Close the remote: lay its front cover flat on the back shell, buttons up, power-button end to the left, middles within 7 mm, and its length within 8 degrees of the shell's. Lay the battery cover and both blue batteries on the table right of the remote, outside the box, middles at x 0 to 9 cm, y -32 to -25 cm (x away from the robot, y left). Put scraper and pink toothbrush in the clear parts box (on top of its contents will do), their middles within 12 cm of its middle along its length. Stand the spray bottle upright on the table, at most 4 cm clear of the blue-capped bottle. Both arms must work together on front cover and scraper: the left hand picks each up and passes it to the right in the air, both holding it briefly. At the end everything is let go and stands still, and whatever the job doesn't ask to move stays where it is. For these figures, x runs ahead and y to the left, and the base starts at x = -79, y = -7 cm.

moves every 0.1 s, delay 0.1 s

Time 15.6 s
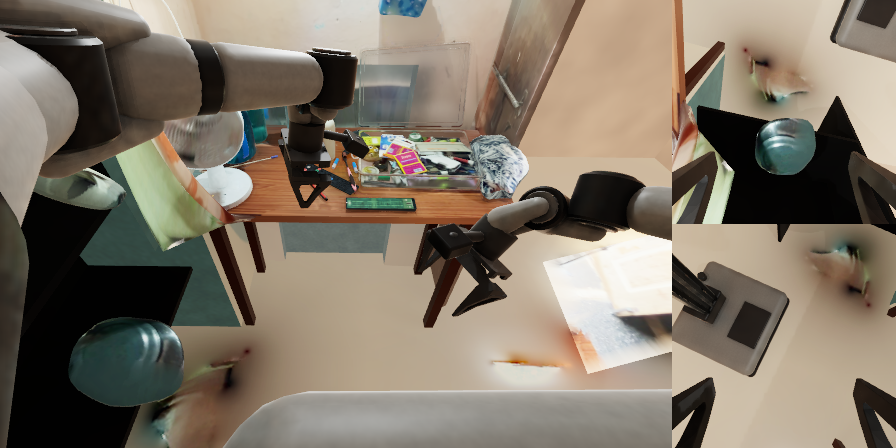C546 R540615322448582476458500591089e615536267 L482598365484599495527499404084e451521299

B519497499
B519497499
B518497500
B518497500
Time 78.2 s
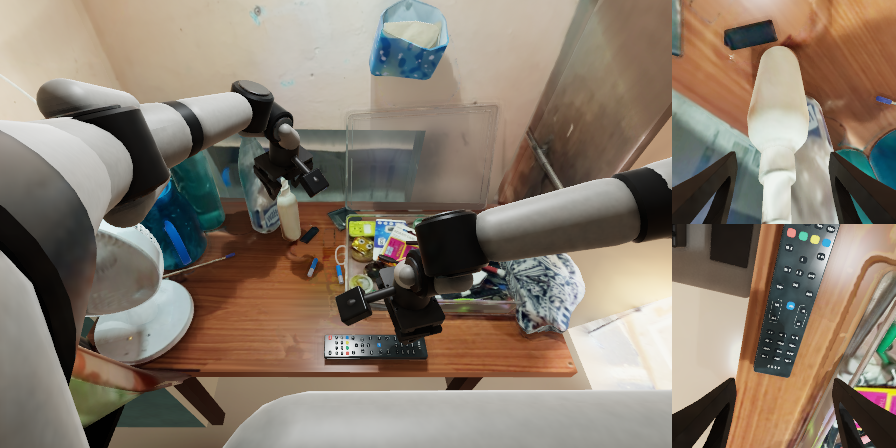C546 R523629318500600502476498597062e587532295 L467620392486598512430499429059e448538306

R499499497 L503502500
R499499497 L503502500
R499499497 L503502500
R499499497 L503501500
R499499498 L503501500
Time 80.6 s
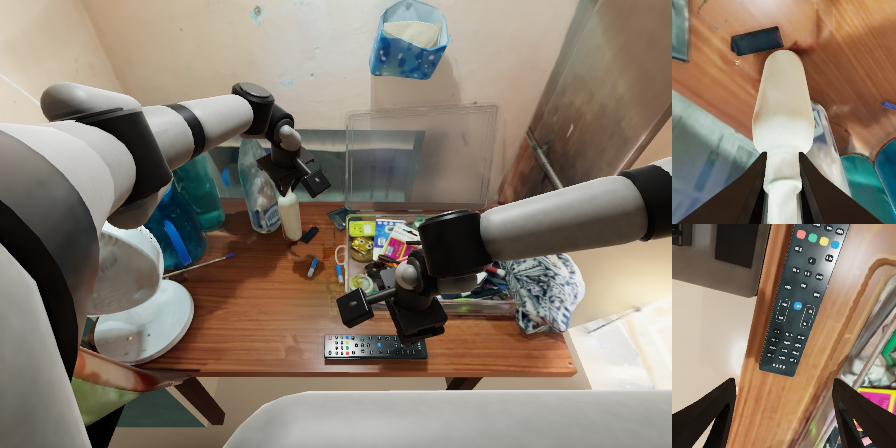C546 R523629317500600500475500597062e588531295 L469620392489599512429501429019e447538306

L484489475500507501490
L473495469500509501490
L467497469501511501490
L464496486501511501490
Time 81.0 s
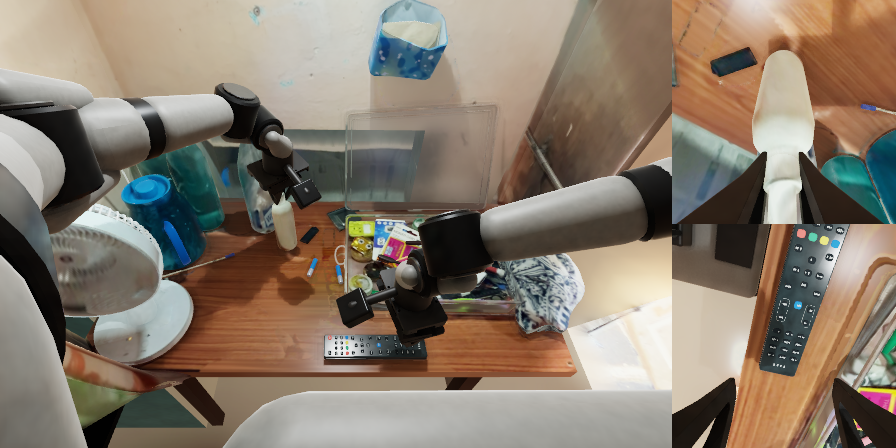C546 R523629317500600500475500597062e588531295 L464618380491599513420500440019e437534301

L463497502501511501490
L472499512501506501490
L487504509
L501510504
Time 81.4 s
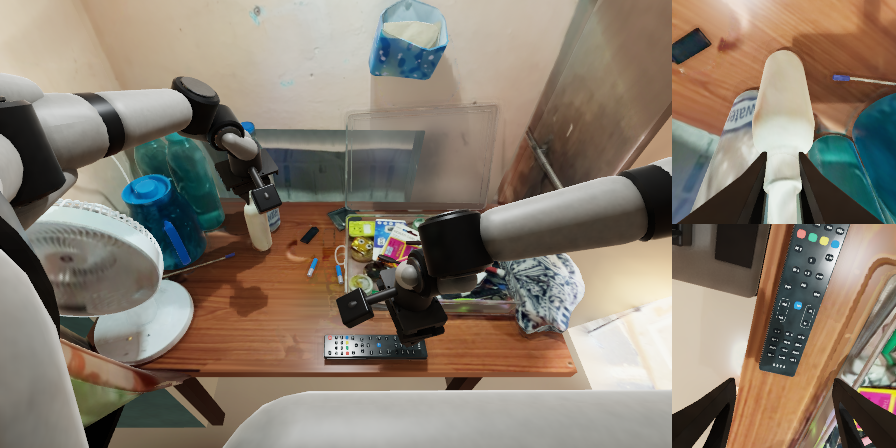C546 R523629317500600500475500597062e588531295 L452617382491599514414499448019e434532298

L505510501
L502505501
hold
hold
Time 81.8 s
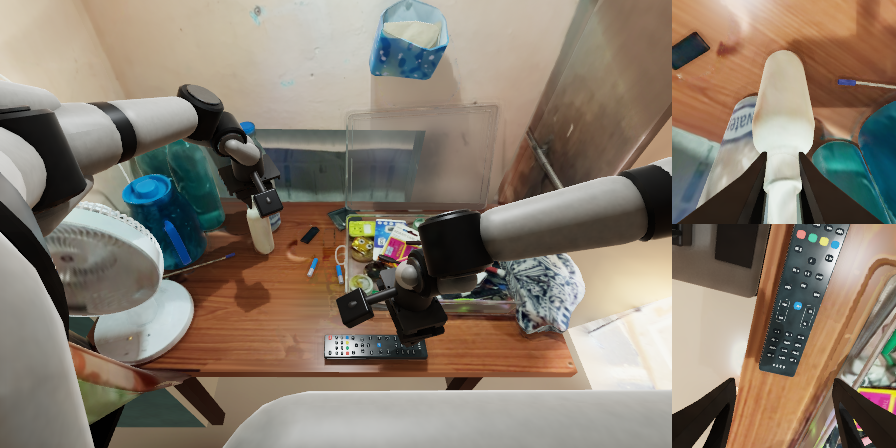C546 R523629317500600500475500597062e588531295 L453620383491599514414500449019e436534300

hold
hold
L500500500501501500525
L500500500500501500525
L499500499500500500521
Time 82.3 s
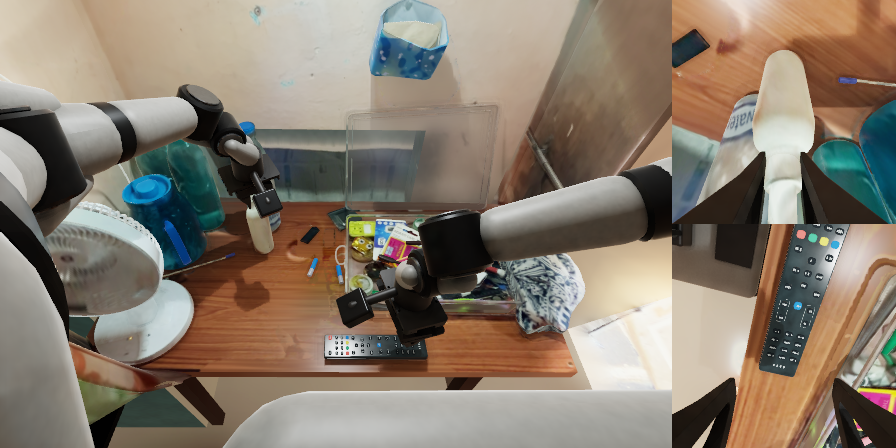C546 R523629317500600500475500597062e588531295 L453620383492599515414500450039e436535300

hold
hold
hold
hold
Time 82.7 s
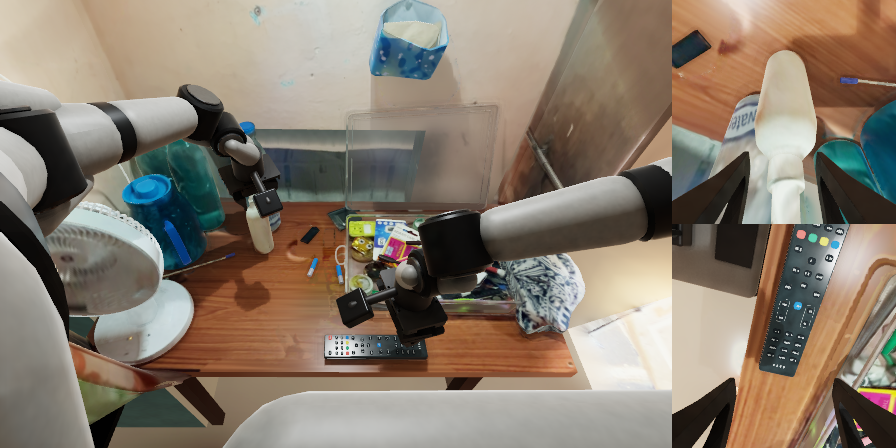C546 R523629317500600500475500597062e588531295 L453620383492599515414501450042e436534300

L501487498
L502475496
L503468491500502501500
L505464489501505501500
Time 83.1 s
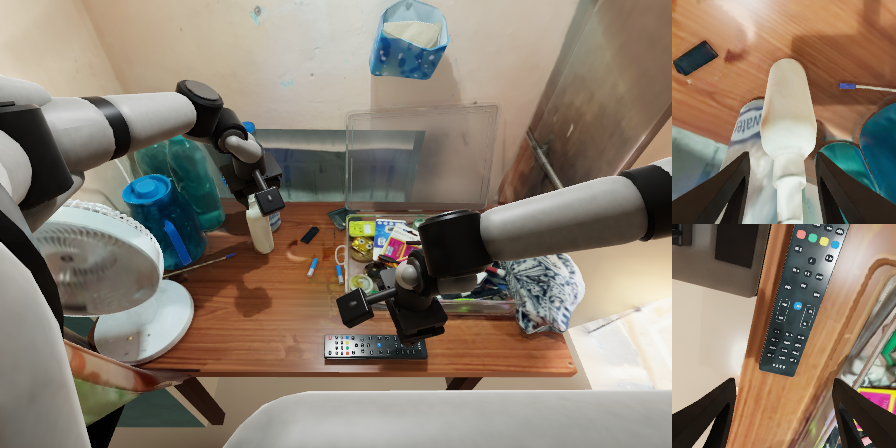C546 R523629317500600500475500597062e588531295 L455615380493599514413501451042e433531298

L513492476501513501500
L519518466501519501500
L527538461499524500500
L529542465499525500500
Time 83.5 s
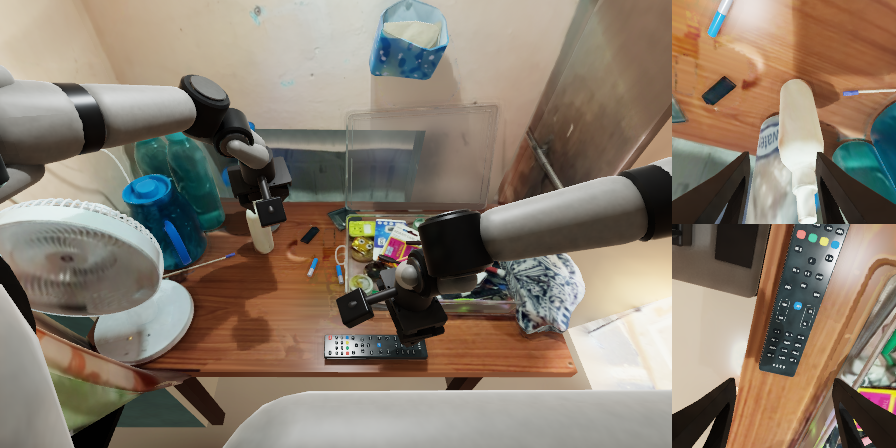C546 R523629317500600500475500597062e588531295 L462616371495598517405500470042e430528294

L533544479500527500500
L538547489499530500500
L538543501499527499500
L535537508499523499500
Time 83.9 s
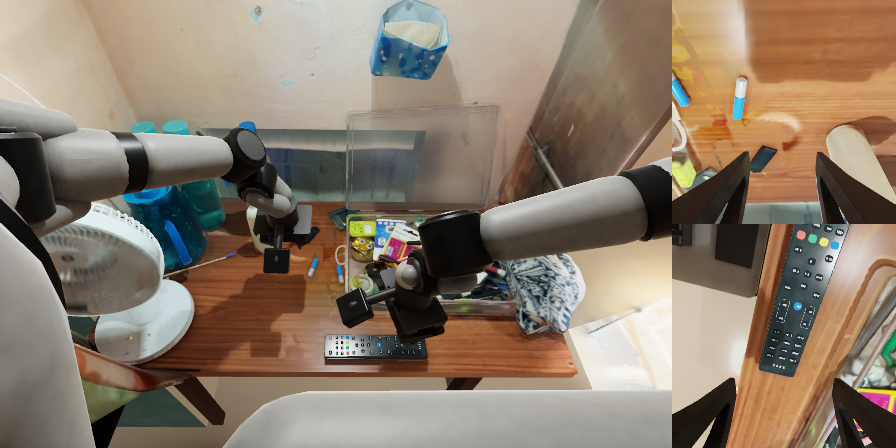C546 R523629317500600500475500597062e588531295 L476637363502599517401499513042e435538298

L525523510500516499500
L520515506499511499500
L511506502499505499500
L503500502
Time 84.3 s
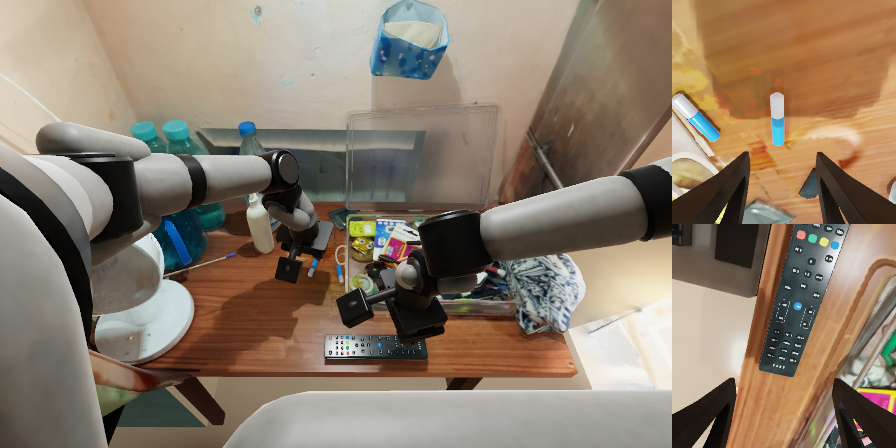C546 R523629317500600500475500597062e588531295 L483644366505598517405500530042e443545303

L501498501
L500498501
L500498501
L500498501
L500498501
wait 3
L500509500500499500488
L500519500500499500488
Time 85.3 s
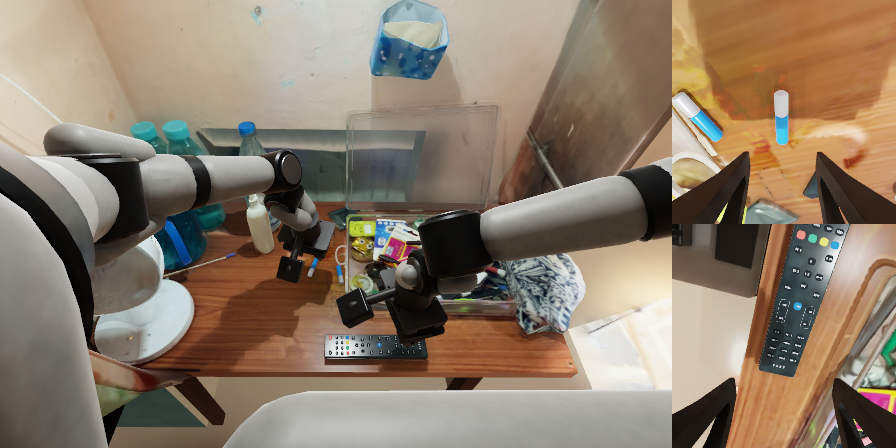C546 R523629317500600500475500597062e588531295 L483644367505598517404500529039e444546303

L502524499500500500494
L505522498
L504514500
L503509500
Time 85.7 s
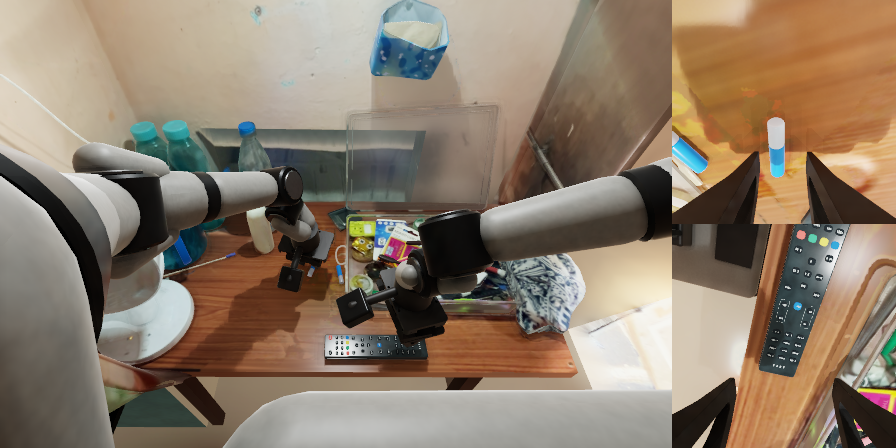C546 R523629317500600500475500597062e588531295 L482652366505599516404500529029e446550304

L502504501
L502501501
L502500501
hold
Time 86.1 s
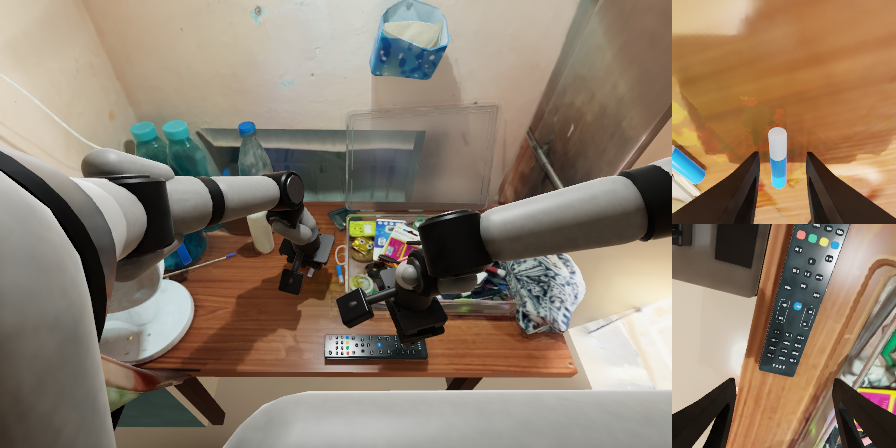C546 R523629317500600500475500597062e588531295 L483653366505599516404500529029e447551304

hold
hold
hold
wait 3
R509493510500503500500 L500500500500500500471
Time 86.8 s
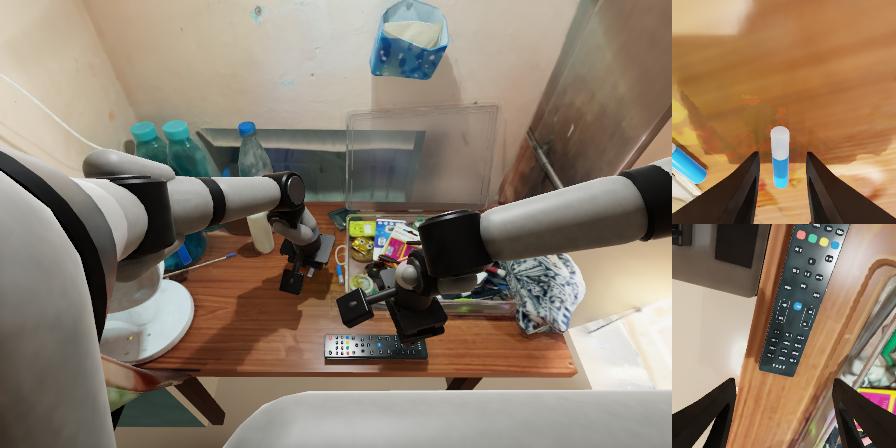C546 R523629317500600500475500597062e588531294 L483654366505598516404500529029e447552304

R517487519500506500500 L500501500500500500471
R531477534501511499500 L500501500500500500484
R539471544501513499500 L500501499499499500492
R545469549501515499500 L499489499499499500492
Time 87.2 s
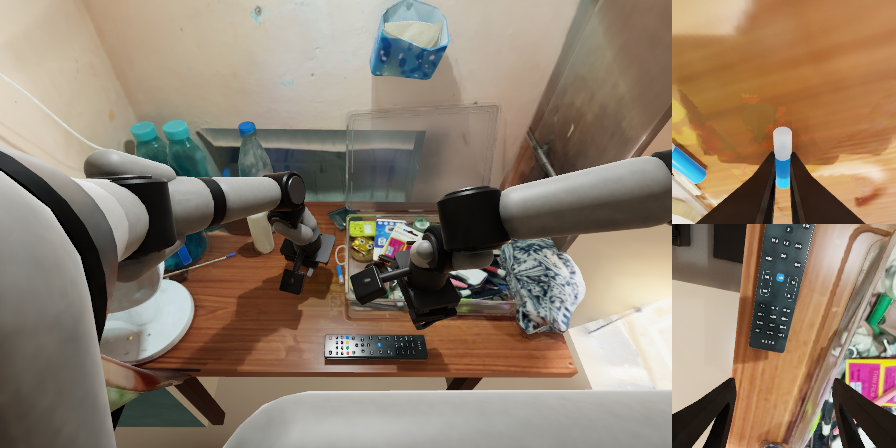C546 R531624324500600500483500599062e591526291 L483654367505598517404500529009e447551304

R545470547500515500500 L499477498499500500492
R544470546500515500500 L498459500
R544469546500515500500 L493447504
R543468546500515500500 L496439500501499502492
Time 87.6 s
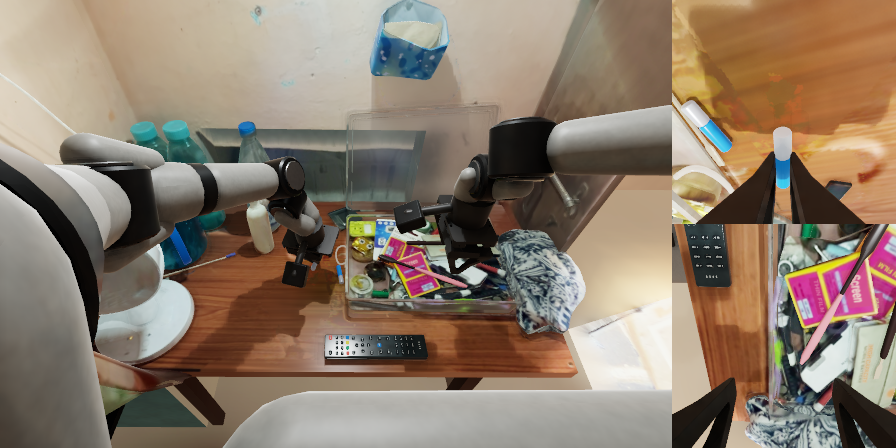C546 R550610346500600500505500600062e595518286 L485641366507599515404503529009e443544303

R542469545500514500500 L500435495501498502492
R537473540500513500500 L516456477501493502492
R532476536501511500500 L530479462501487502492
R520482525501507500500 L539498448498486501492
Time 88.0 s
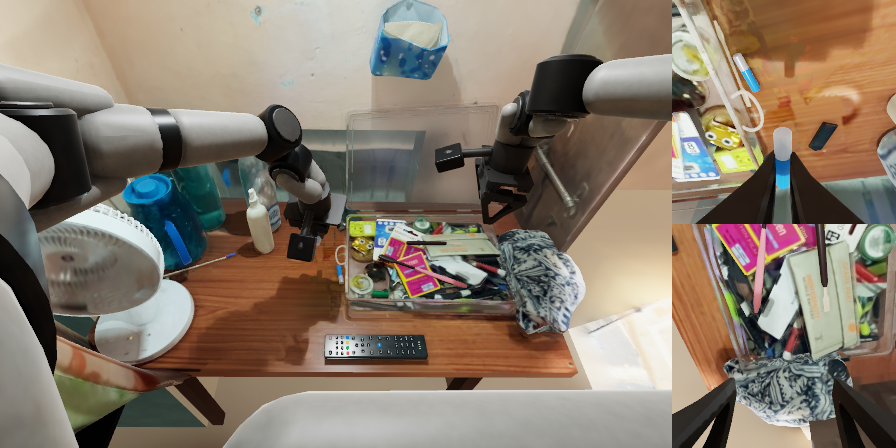C546 R566600361500600500523500597062e594515286 L493624358504598518402501518009e438533300

R514487517500504500500 L540499450499486501492
R506494508 L540496456500485501492
R502497505 L543497456500486501492
R500498502 L550499461499488501492
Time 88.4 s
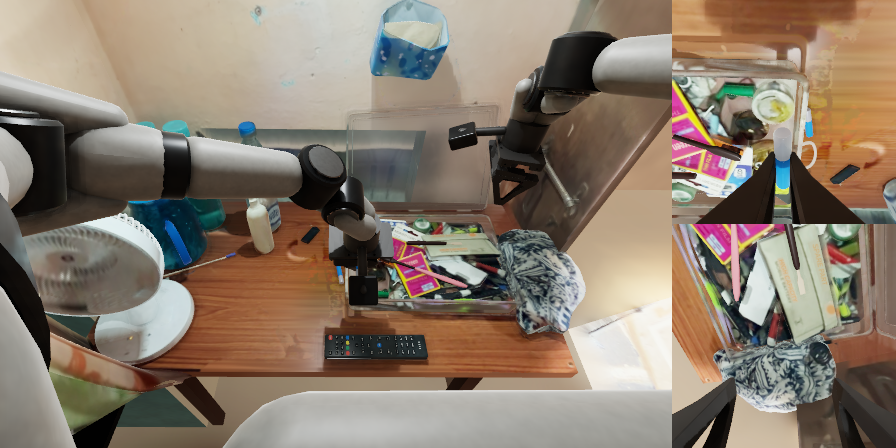C546 R569597365500600499527501596062e593515287 L510624341500598519400501495009e438534299

R500498502 L559500463498490500492
R501498502 L564500470498491500492e538529518
R501498502 L566500474498493500492e546530518
R501498502 L564510481499494500492
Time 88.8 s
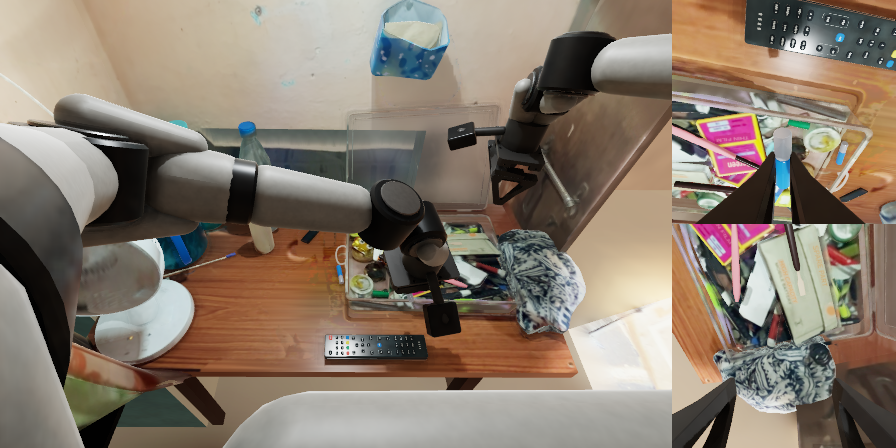C546 R569597365500600499527501596062e593515287 L534624329497599516402500480009e451543304

R501498501 L558518489500494500492
L533539491
L512556491
L498555495
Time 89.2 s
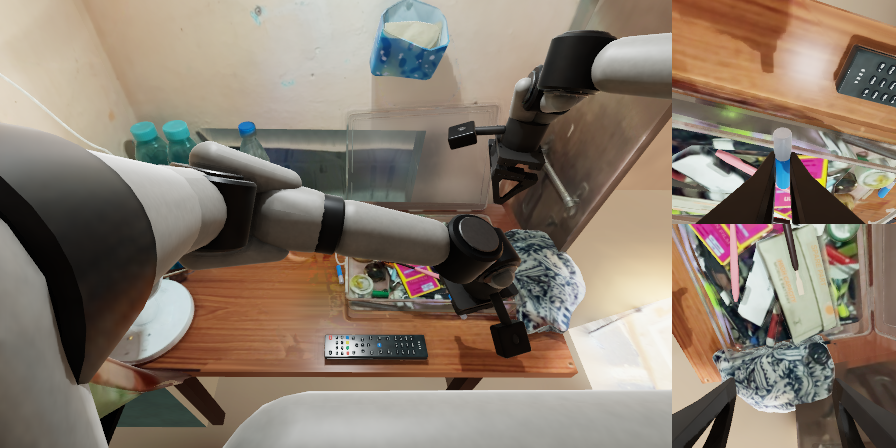C546 R569597366500600500527500596062e593515287 L550638327497598517403501475009e466554307

L498542496
L504524496
L503516495
L500512497
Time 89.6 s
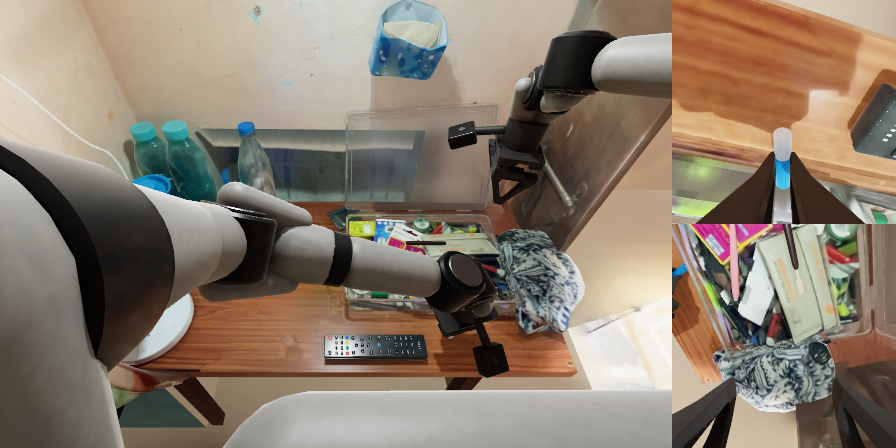C546 R569597366500600500527500596062e593515287 L549650327496599516404501473009e469561305

L499511497
L500507497
L500502497
L500500497
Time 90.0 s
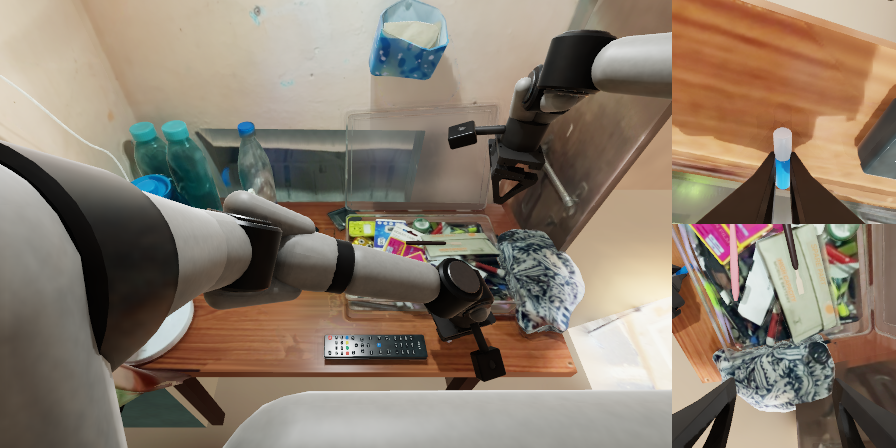C546 R569597366500600500527500596062e593515287 L549653327496599516404501473009e470563304

L499500498
L499500498
L499500498
hold
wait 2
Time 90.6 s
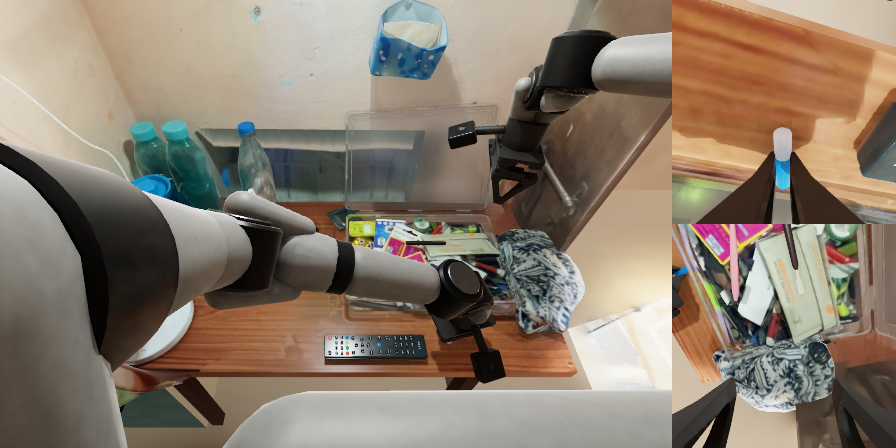C546 R569597366500600500527500596062e593515287 L549653326496599516403500474009e470563304

hold
L500500500500501500535
L500499500500500500535
L500499500500500500528
L500499500500500500508
hold
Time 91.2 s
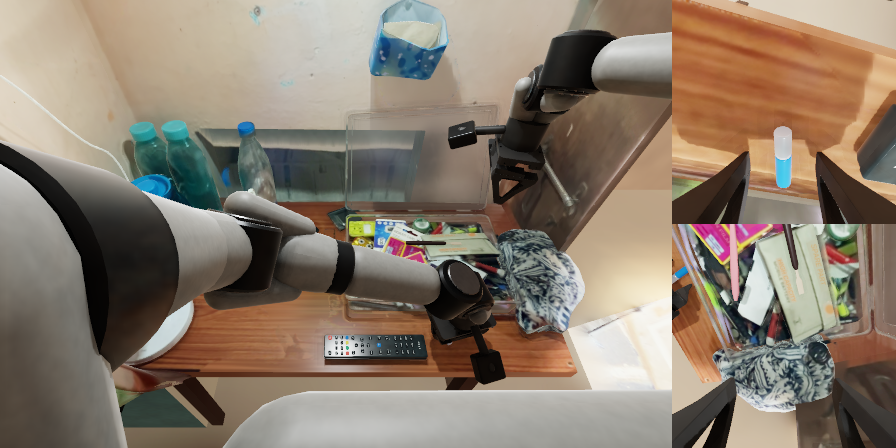C546 R569597366500600500527500596062e593515287 L549653326496599516403500475042e470563304

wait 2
L500491500
L500483500
L499473502
L496468504
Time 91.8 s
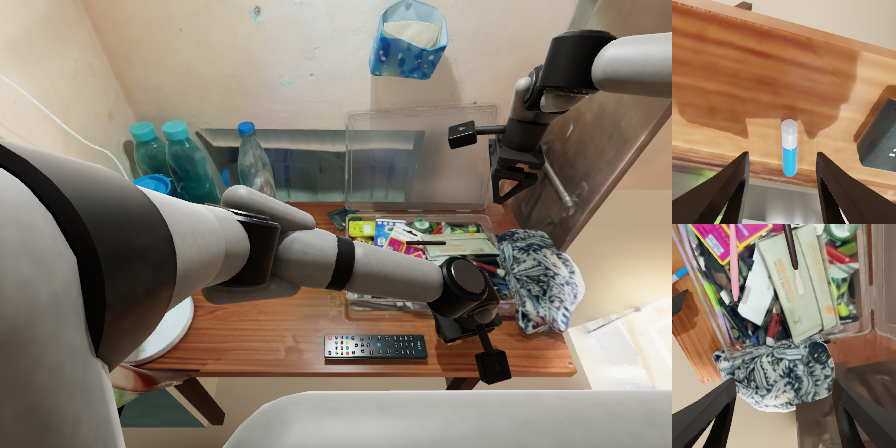C546 R569597366500600500527500596062e593515287 L550649325497599516403501477042e469561305

L487460511499489499500
L478455516497481498500
L466472523496474497500
L461490526496470496500
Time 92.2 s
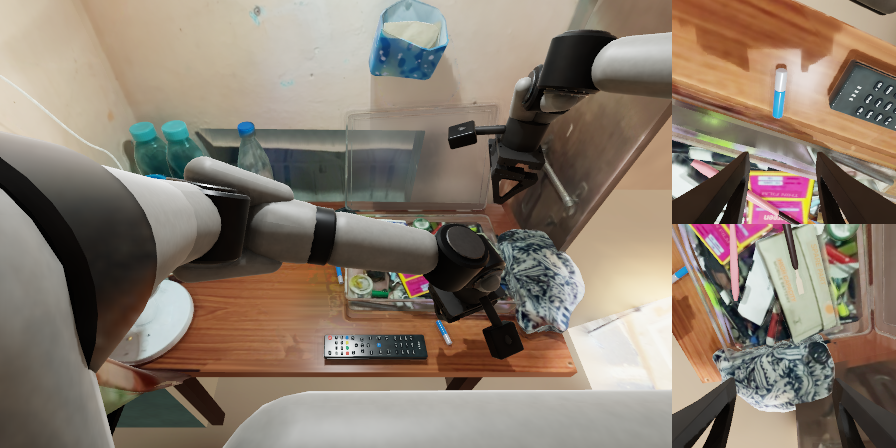C546 R569597366500600500527500596062e593515287 L546634329498599513408503461042e462555306

L459501523494468496500
L463502521493468494500
L467501522494468494500
L467502522494468494500
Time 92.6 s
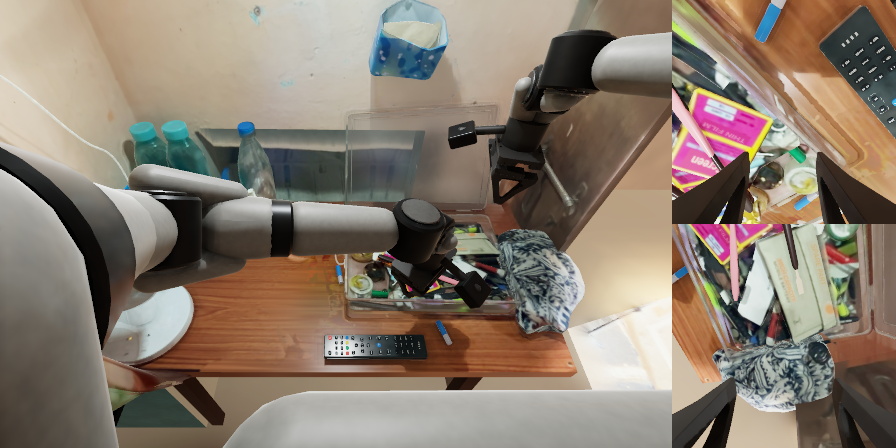C546 R569597366500600500527500596062e593515287 L531632339500600506434504425042e452556304

L469502522494469494500
L469501523494469494500
L469502526496469494500
L468503529498468494500
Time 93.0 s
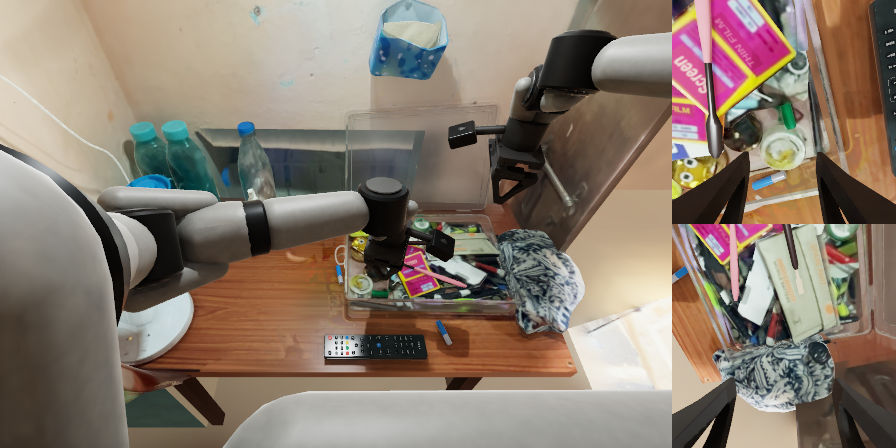C546 R569597366500600500527500596062e593515287 L518631351509600500478502402042e446562301

L467505532500468493500
L467506534501468493500
L466506535501468493500
L467506535501469493500
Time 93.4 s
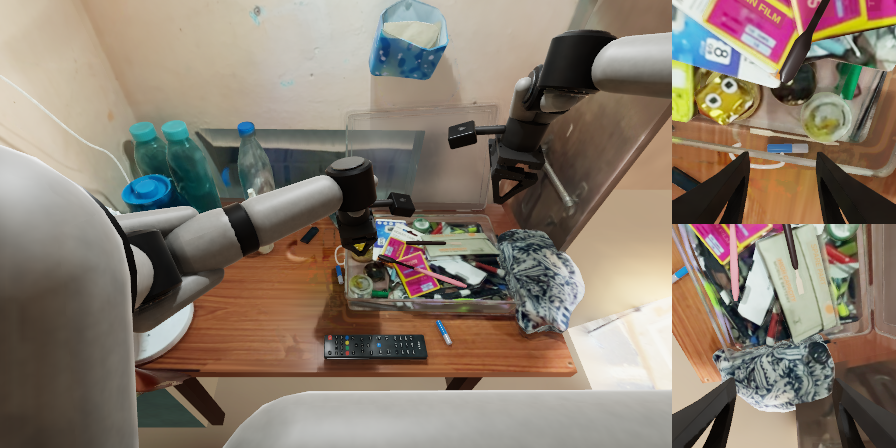C546 R569597366500600500527500596062e593515287 L506631364516598508518505402042e444567299

L469504536501469492500
L471504535501469492500
L469506535502469492500
L469508535502470492500
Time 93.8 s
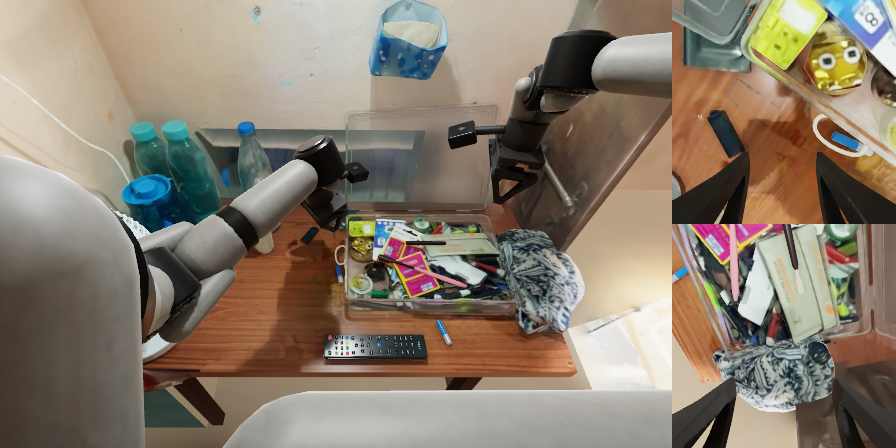C546 R569597366500600500527500596062e593515287 L491631381520596520560504420042e449574298

L474520528501475494500
L480530521500480495500
L495531508499490496500
L501525501499497498500
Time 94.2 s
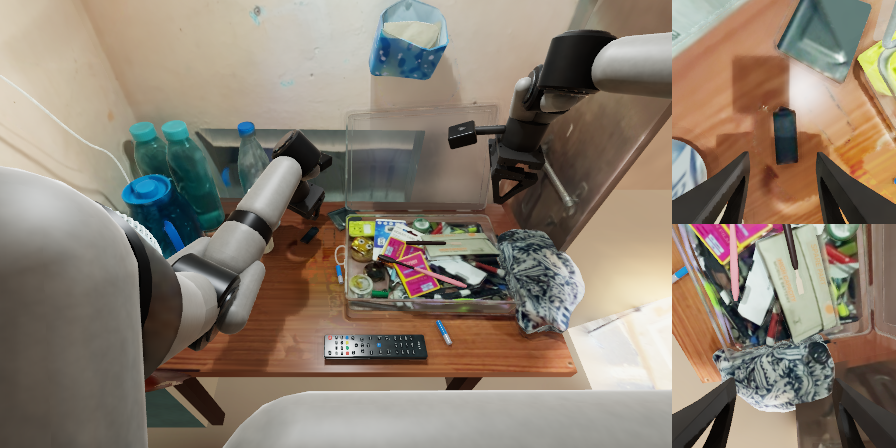C546 R569597366500600500527500596062e593515287 L480639393519594528583501444042e458579299

L504513500
L500505500
L498502499
L498502499
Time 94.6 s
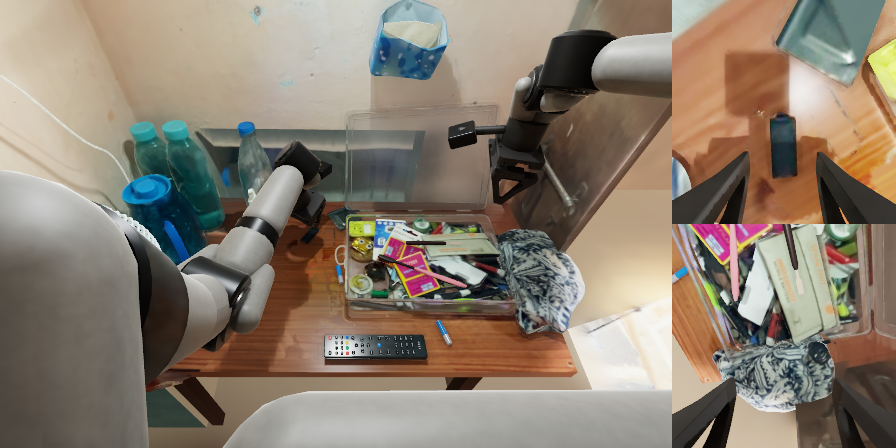C546 R569597366500600500527500596062e593515287 L481643393520594528583499444042e461580299

L498502499
hold
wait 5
L501511500500498500500
L501522500
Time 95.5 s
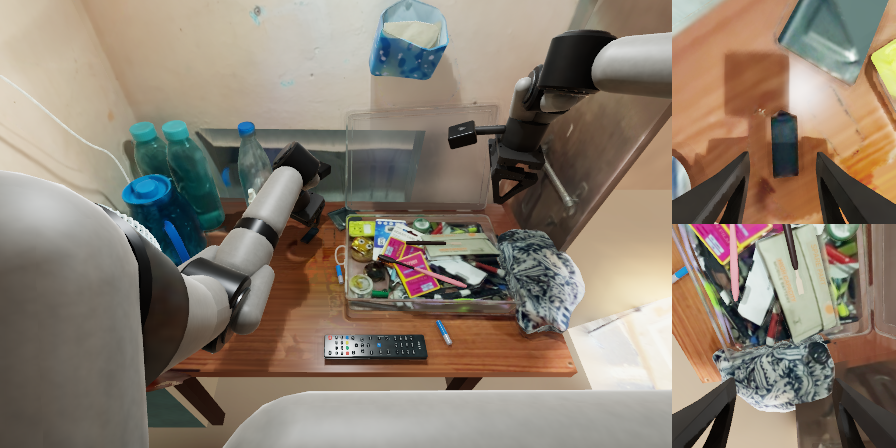C546 R569597366500600500527500596062e593515287 L480644394519594530584500446042e462580299

L503526497
L503520497499499499500
L501511500
L502507501
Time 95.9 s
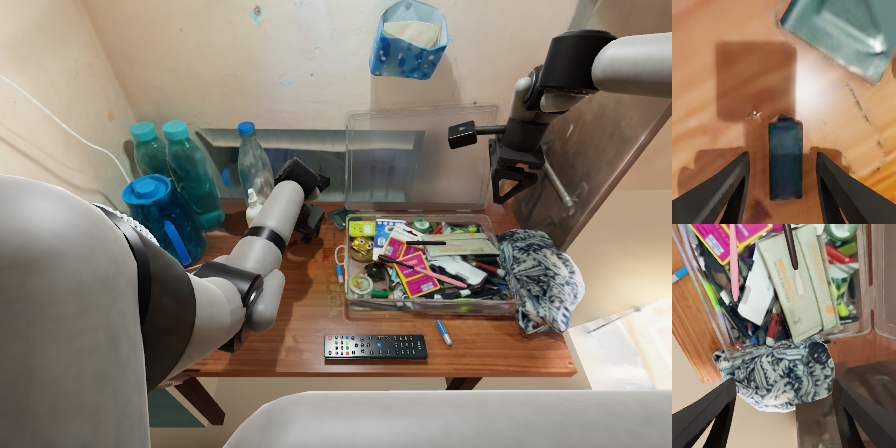C546 R569597366500600500527500596062e593515287 L480653393519594529585499447042e464581299

L502503500
hold
hold
hold
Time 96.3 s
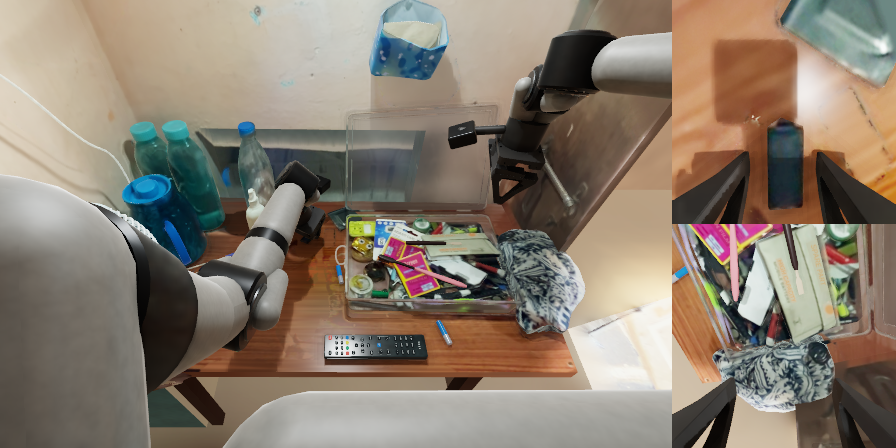C546 R569597366500600500527500596062e593515287 L481654393519594529585499447042e466581299

L500502500
L500504500
L500503500
L500500500
L500500500
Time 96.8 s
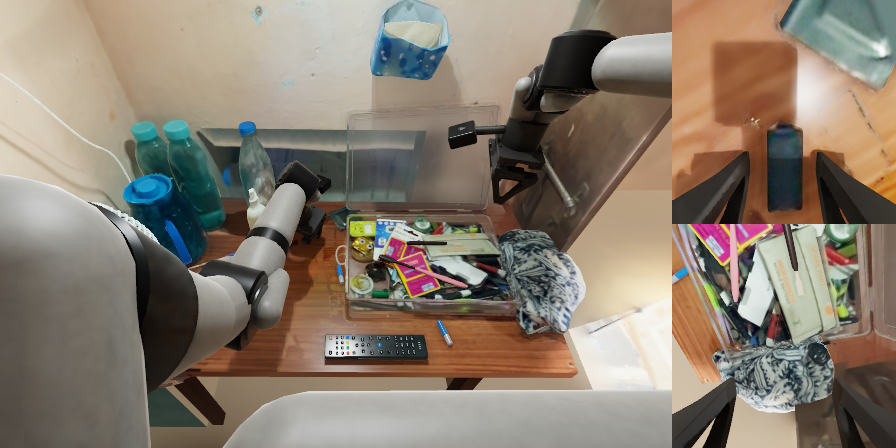C546 R569597366500600500527500596062e593515287 L482653393520593530585499448042e466581300

L497500500
L497496500
L498496500
L499497501
